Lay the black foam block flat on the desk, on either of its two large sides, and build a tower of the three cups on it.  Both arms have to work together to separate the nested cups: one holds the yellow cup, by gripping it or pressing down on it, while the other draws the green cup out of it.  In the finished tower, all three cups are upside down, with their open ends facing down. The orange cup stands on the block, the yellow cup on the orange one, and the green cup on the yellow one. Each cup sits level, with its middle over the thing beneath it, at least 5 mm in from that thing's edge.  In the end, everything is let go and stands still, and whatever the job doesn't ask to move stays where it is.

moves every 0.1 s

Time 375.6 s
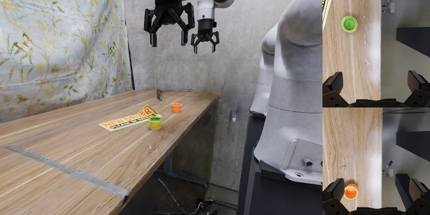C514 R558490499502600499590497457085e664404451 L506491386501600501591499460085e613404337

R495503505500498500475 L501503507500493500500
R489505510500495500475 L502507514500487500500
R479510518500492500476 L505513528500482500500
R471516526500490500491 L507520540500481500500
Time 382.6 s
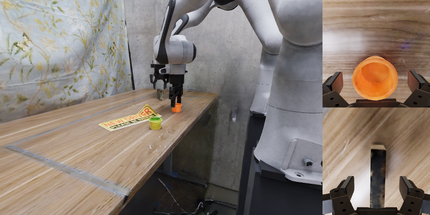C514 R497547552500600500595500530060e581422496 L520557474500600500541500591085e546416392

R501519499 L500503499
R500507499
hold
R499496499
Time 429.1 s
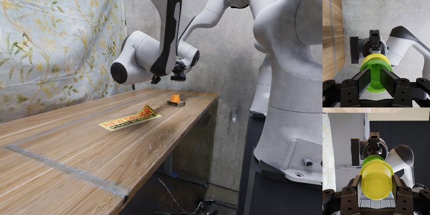C514 R510508487459500409591500459039e598415506 L500508469539500592499400500020e523421346

R501500504 L504501496499501500530
L503501498499501500530
L502501499500500499530
L502501499500500499530
L502501499500500500530
L502501499500500500530
L501501499500500500530
L501501499500500500530
L501501499500500500530
L501501499500500500530
L501501499500500500530
L501501499500500500530
L501501499500500500530
L501500499500500500530
L500500500500500500530
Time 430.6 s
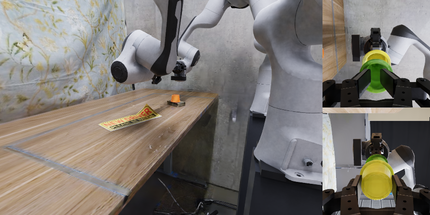C514 R510508488459500409591500459039e599415506 L501509469540501592499400501020e524420346

L500500500500500500530
L500500500500500500530
R500500502506500497490 L500500500500500500530
R501500504512500494490 L500500500500500500530
R504501509520500490490 L500500500500500500530
R506499512525501487490 L500500500500500500530
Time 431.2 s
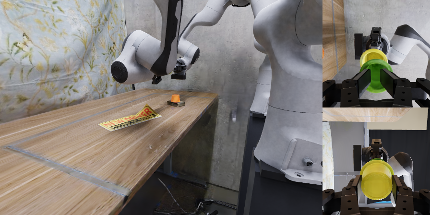C514 R511509490460510409592501460039e600412503 L501509469540501592499400501020e524420346

R508498513528501486490 L500500500500500500530
R510497513529502486490 L500499500500500500530
R513500511528503486490 L500499500500500500530
R515503511528503486490 L500499501500500500530
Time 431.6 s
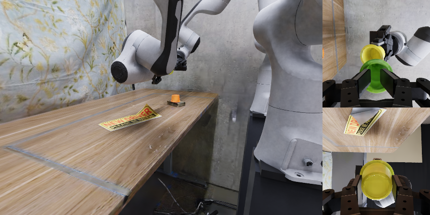C514 R512508496464540415592501461039e606405493 L501509469540501592499400501020e524420346

R517507510527503486490 L500499501500500500530
R518509510527503486490 L500499501500500500530
R518511509527503487490 L500499501500500500530
R518512508527504487490 L500499501500500500530
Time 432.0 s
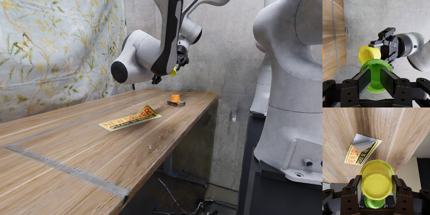C514 R516511501471565430592500462039e611401484 L501509469540501592499400501020e524420346

R517513506527504487490 L500499501500500500530
R517514504527504487490 L500499501500500500530
R517515502527503488490 L500499501500500500530
R516516502527503488490 L500500501500500500530
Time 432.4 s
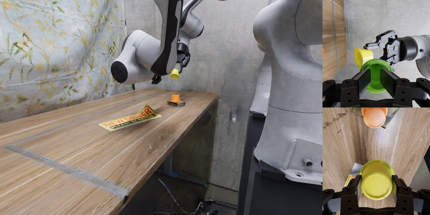C514 R520515504480585451592499462039e615398476 L501509469540501592499400501020e524420346

R516517501527503489490 L500500501500500500530
R515517500527503489490 L500500501500500500530
R513518500527503490490 L500500501500500500530
R511519499527503490490 L500500501500500500530
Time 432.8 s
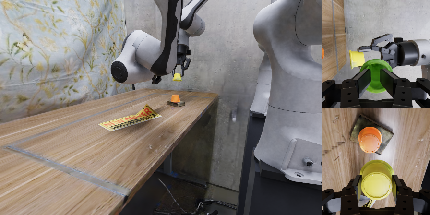C514 R523520506492597476592498462039e617397471 L501509469540501592499400501020e524420346

R508519499525503491490 L500500501500500500530
R505519499523503492490 L500500501500500500530
R500522500515503496490 L500500501500500500530
R496525501508503499490 L500500501500500500530
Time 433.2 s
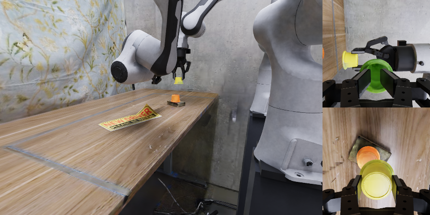C514 R525524506501600499592499461039e616398470 L501509469540501592499400501020e524420346

R493527502502503501490 L500500501500500500530
R494523502 L500500501500500500530
R494522502 L500500501500500500530
R494519503 L500500501500500500530
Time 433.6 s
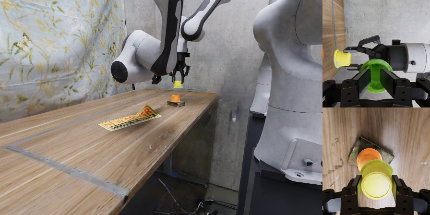C514 R524530507501600500592499461039e613398473 L501509469540501592499400501020e524420346

R493516503 L500500500500500500530
R493515503 L500500500500500500530
R493512503 L500500500500500500530
R492512503 L500500500500500500530
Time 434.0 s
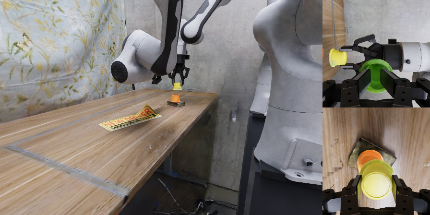C514 R523533507501600500592499461039e611399475 L501509469540501592499400501020e524420346

R492513503 L500500500500500500530
R492513503 L500500500500500500530
R493511502 L500500500500500500530
R494509501 L500500500500500500530
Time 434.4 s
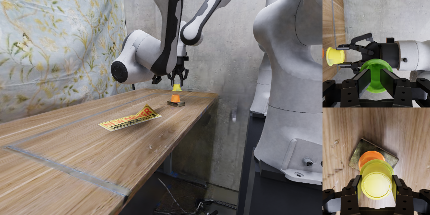C514 R523534508501600500592499461039e610400477 L501509469540501592499400501020e524420346

R495507501 L500500500500500500530
R495505501 L500500500500500500530
R496505501 L500500500500500500530
R496505501 L500500500500500500530
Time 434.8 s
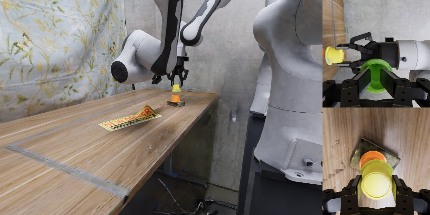C514 R522535508500600500592499460039e609400477 L501509469540501592499400501020e524420346

R497504500 L500500500500500500530
R497504500 L500500500500500500530
R497504500 L500500500500500500530
R497504500 L500500500500500500530
R497504500 L500500500500500500530
R497504500 L500500500500500500530
R497503500 L500500500500500500530
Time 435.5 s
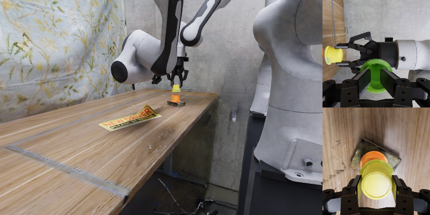C514 R522536508500600500591500459039e609400478 L501509469540501592499400501020e524420346

R498502499 L500500500500500500530
R498501499 L500500500500500500530
L500500500500500500530
L500500500500500500530
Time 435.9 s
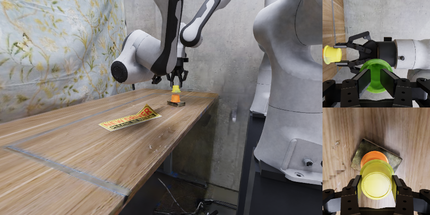C514 R522536508500600499591500459039e608401478 L501509469540501592499400501020e524420346

L500500500500500500530
L500500500500500500530
R499501500 L500500500500500500530
R499502501 L500500500500500500530
R499505502 L500500500500500500530
R499507502 L500500500500500500530
R499508502 L500500500500500500530
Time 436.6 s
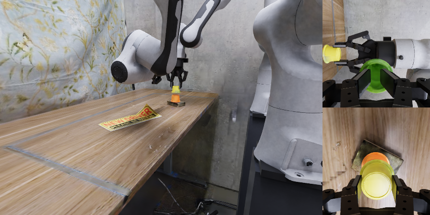C514 R521537509500600500591500459039e608401479 L501509469540501592499400501020e524420346

R499508501 L500500500500500500530
R499507500 L500500500500500500530
R499506499 L500500500500500500530
R499505499 L500500500500500500530
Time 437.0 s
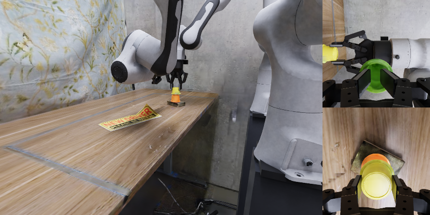C514 R521539509500600499591500459039e606402480 L501509469540501592499400501020e524420346

R499504499 L500500500500500500530
R499504500 L500500500500500500530
R499505500 L500500500500500500530
R499505500 L500500500500500500530
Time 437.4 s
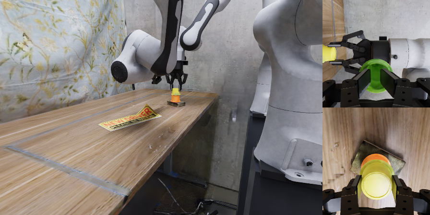C514 R521541509500600500591500459039e605402481 L501509469540501592499400501020e524420346

R499505500 L500500500500500500530
R499505499 L500500500500500500530
R500506499 L500500500500500500530
R500507499 L500500500500500500530
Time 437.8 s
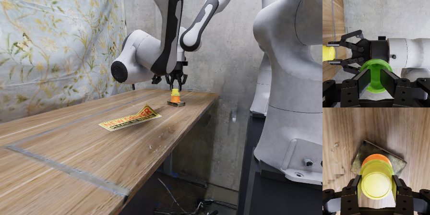C514 R521541509500600500591500459039e605402482 L501509469540501592499400501020e524420346

R501508500 L500500500500500500530
R501509500 L500500500500500500530
R500500500 L500500500500500500530
L500500500500500500530
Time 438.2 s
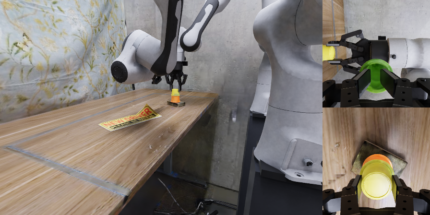C514 R521541509499600500591501459039e605402482 L501509469540501592499400501020e524420346

L500500500500500500530
L500500500500500500530
L500500500500500500530
R501501499500500500537 L500500500500500500530
R501501499500500500537 L500500500500500500530
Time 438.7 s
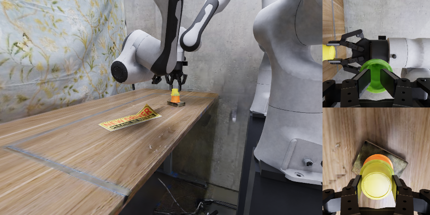C514 R521541509499600500591501459042e605402482 L501509469540501592499400501020e524420346

R501501499500500500537 L500500500500500500530
R501501499500500500530 L500500500500500500530
R501495499500500500517 L500500500500500500530
R500489499 L500500500500500500530
